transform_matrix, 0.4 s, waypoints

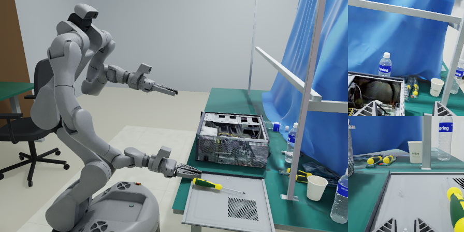R 592 -188 20, 98 -2 -17, -2 -100 0, 19. L 441 7 356, 97 -8 -25, -4 -99 16, 58. Base. Camera 664 -1263 703, -16 93 -34, 99 17 0
right matrix: 0.171 -0.025 0.985 0.592 -0.008 -1.000 -0.024 -0.188 0.985 -0.004 -0.171 0.020; gripper: 0.019
left matrix: 0.255 -0.039 0.966 0.441 0.141 -0.987 -0.077 0.007 0.957 0.156 -0.246 0.356; gripper: 0.058
base: 0.000 0.000 0.000

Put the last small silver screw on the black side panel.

right matrix: 0.179 -0.023 0.984 0.592 -0.002 -1.000 -0.023 -0.188 0.984 0.002 -0.179 0.038; gripper: 0.020
left matrix: 0.256 -0.040 0.966 0.441 0.142 -0.987 -0.079 0.007 0.956 0.157 -0.247 0.356; gripper: 0.060
base: 0.000 0.000 -0.001
